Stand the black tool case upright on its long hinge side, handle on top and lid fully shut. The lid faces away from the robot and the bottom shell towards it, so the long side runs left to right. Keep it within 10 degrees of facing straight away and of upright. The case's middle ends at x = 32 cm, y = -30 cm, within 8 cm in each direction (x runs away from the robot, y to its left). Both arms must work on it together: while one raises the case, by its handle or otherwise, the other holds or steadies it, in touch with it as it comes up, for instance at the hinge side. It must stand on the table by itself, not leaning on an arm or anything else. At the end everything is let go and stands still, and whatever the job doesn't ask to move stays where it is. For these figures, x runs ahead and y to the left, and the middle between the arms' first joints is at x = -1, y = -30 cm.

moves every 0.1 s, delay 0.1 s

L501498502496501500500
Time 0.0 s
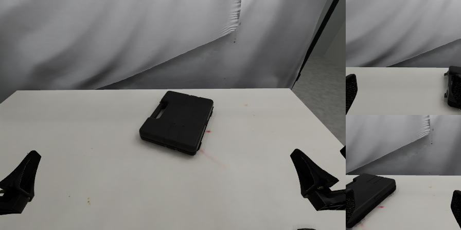C542 R568565296485504599599509514100 L427561294502496600600501498100

L502496504492501500500
L506481515482503501490
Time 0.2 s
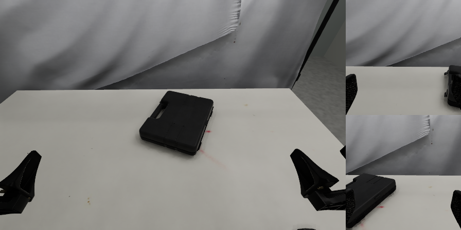C542 R568565296485504599599509514100 L427561294502498600600501498100

L511466525475505502490
L518456542472507503486
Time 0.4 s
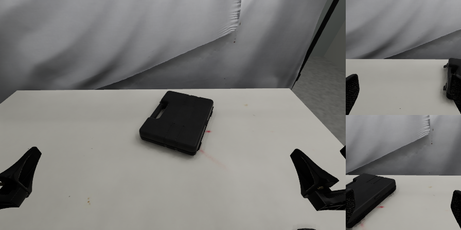C542 R568565296485504599599509514100 L428557298504513599600501496091

L522457554471508503491
L527468564472508504488
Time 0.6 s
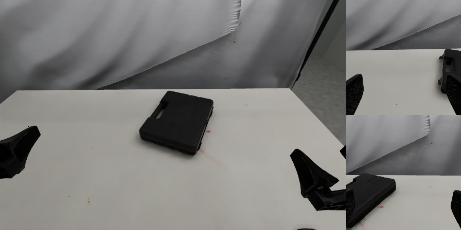C542 R568565296485504599599509514100 L431549306507528596600502492083

L530478569474507504491
L534491572476507503489
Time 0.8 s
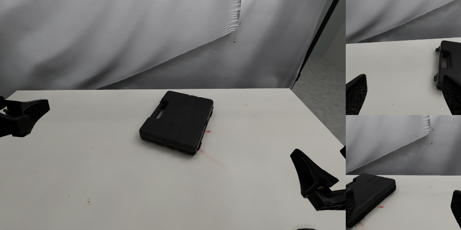C542 R568565296485504599599509514100 L435545314510540591599503488077

L534500572478506503493
L536512571479506504490
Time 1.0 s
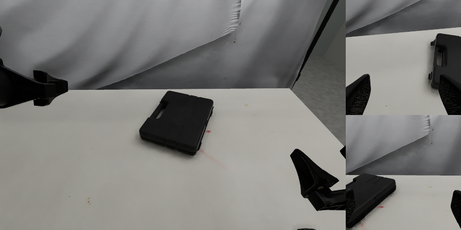C542 R568565296485504599599509514100 L441544330513555583599502483069

L538520568480506504493
L541530564482506503490
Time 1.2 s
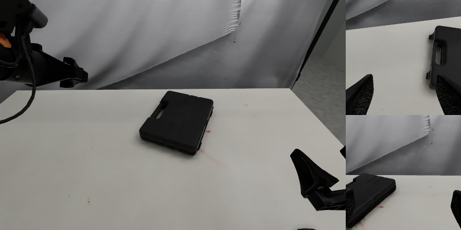C542 R568565296485504599599509514100 L446547339514563577598503480064

L541535560483506503493
L542543554484506503491
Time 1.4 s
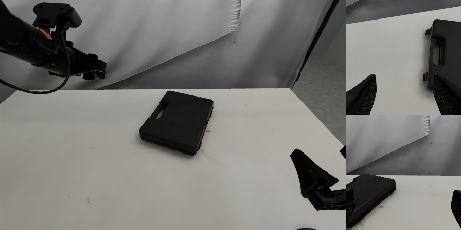C542 R568565296485504599599509514100 L452552350514571569597503477058

L542549550484505503494
L542555544485505503492
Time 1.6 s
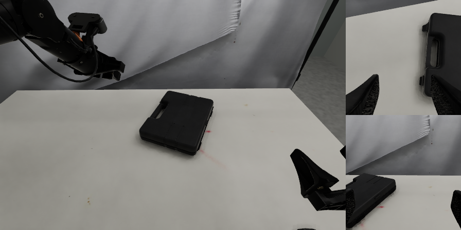C542 R568565296485504599599509514100 L458560359515577562596503474052

L541559539485505503494
L540563532486505503492
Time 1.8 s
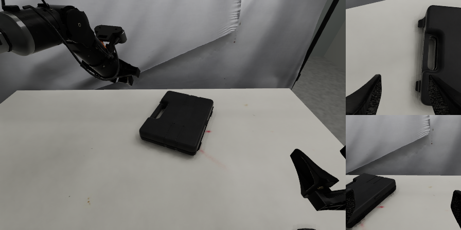C542 R568565296485504599599509514100 L464570367514583555596503471047

L539565527486505503494
L536567520487505503493
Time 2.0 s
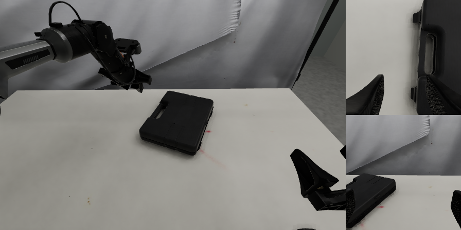C542 R568565296485504599599509514100 L470581373514587547595503468042

L534567514488505503495
L526552507491504502500
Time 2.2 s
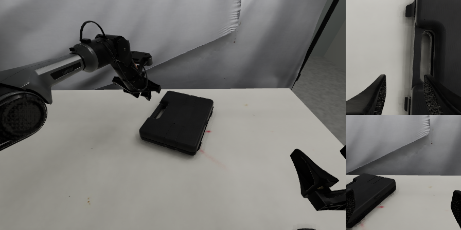C542 R568565296485504599599509514100 L477596377513591539594502465037

L520537503493503501500
L512517501496501500500
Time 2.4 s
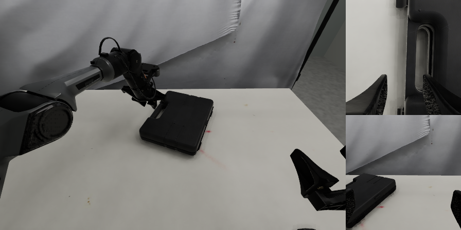C542 R568565296485504599599509514100 L480604377512593534593502463036

L507503501
L505498500
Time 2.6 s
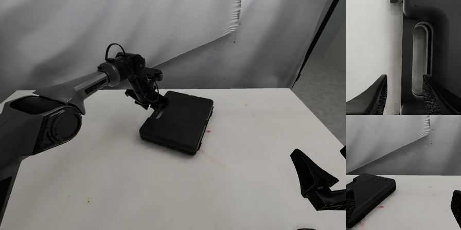C542 R568565296485504599599509514100 L480606378512594533593502463036

L504497499
L504498499
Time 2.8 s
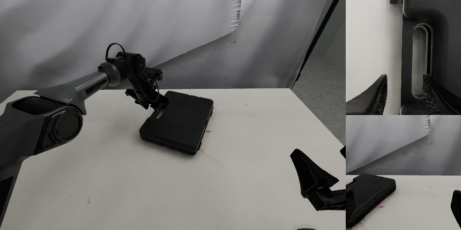C542 R568565296485504599599509514100 L481606378512594533593502463036

L504499499
L504499499
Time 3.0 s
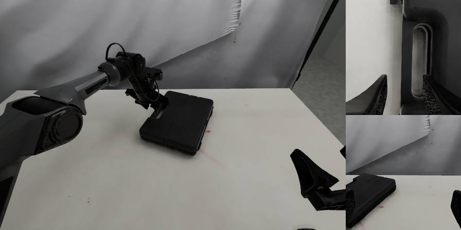C542 R568565296485504599599509514100 L481605378512594533593501463036

L503499499
hold
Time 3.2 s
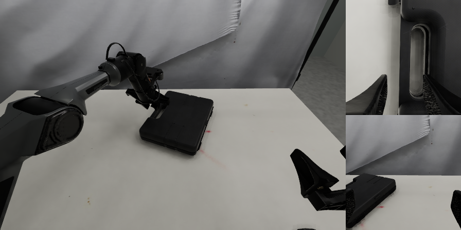C542 R568565296485504599599509514100 L481605378512594533593501463036

hold
hold
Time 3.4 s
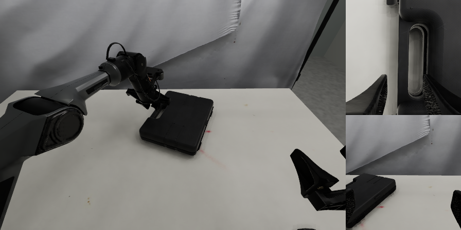C542 R568565296485504599599509514100 L482605378512594533593501463036

hold
L500505503500500497500
L500510505501500494500
L501520511501500490500
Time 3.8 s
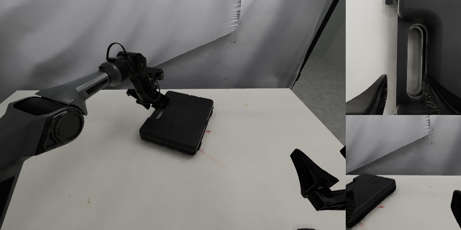C542 R568565296485504599599509514100 L483606377515593532593498462036

L500528515501501488500
L500529517501500491500
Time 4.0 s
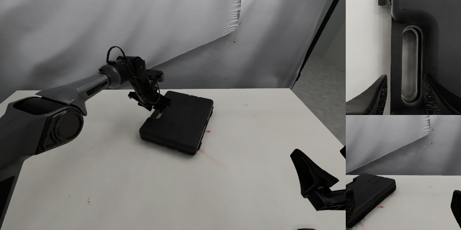C542 R568565296485504599599509514100 L484609378519593533592494462036

L500528514501500495500
L501524512
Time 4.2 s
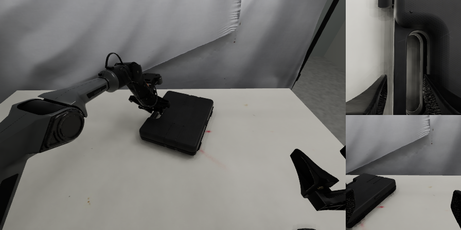C542 R568565296485504599599509514100 L484614381524592532592489462036

L502512510
L502507509
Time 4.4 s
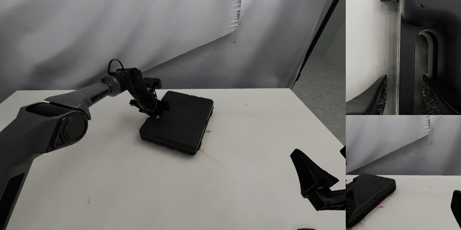C542 R568565296485504599599509514100 L483618382524592532592488463036

L503507507
L503509507
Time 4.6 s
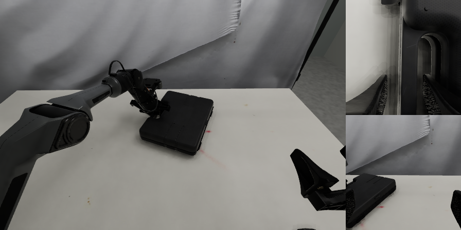C542 R568565296485504599599509514100 L484619383525591532592488463036

L504510506
L504510505
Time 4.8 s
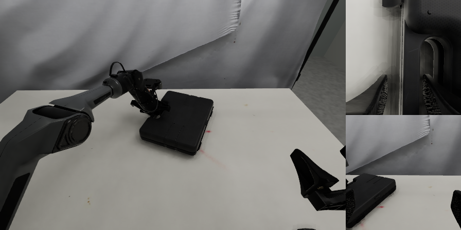C542 R568565296485504599599509514100 L484620384525591533592488463036

L504508503
L505509502
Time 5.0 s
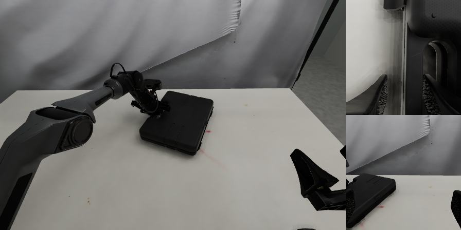C542 R568565296485504599599509514100 L484621385525591533592488463036

L505511502
L505511501500500500489
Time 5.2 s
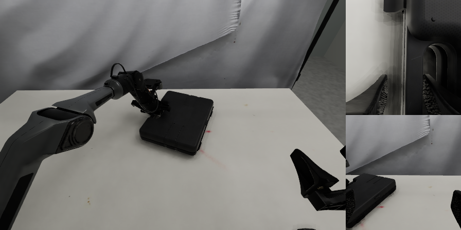C542 R568565296485504599599509514100 L484621386525591534592488463036

L504511499499501500489
L503511498499501500494
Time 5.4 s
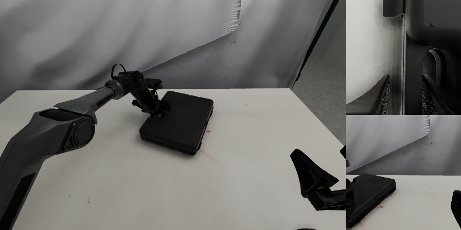C542 R568565296485504599599509514100 L485621386525590535592489463029

L502511497
L501510497
